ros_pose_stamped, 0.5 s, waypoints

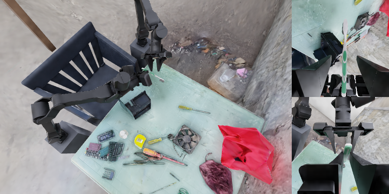R 253 104 231, 15 96 -24, 79 3 62, 9. L 274 164 199, 45 -71 -53, 79 4 61, 50. Camera 473 -223 862, -21 31 -93, 83 56 0
right_pose: {position: {x: 0.2531, y: 0.1035, z: 0.2310}, orientation: {x: -0.391, y: -0.685, z: -0.574, w: 0.219}}
right_gripper: {position: 0.0093}
left_pose: {position: {x: 0.2739, y: 0.1640, z: 0.1986}, orientation: {x: 0.691, y: 0.537, z: -0.046, w: 0.481}}
left_gripper: {position: 0.0504}

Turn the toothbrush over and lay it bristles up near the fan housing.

right_pose: {position: {x: 0.2524, y: 0.0985, z: 0.2338}, orientation: {x: -0.390, y: -0.685, z: -0.574, w: 0.220}}
right_gripper: {position: 0.0000}
left_pose: {position: {x: 0.2717, y: 0.1685, z: 0.2033}, orientation: {x: 0.690, y: 0.537, z: -0.044, w: 0.483}}
left_gripper: {position: 0.0500}
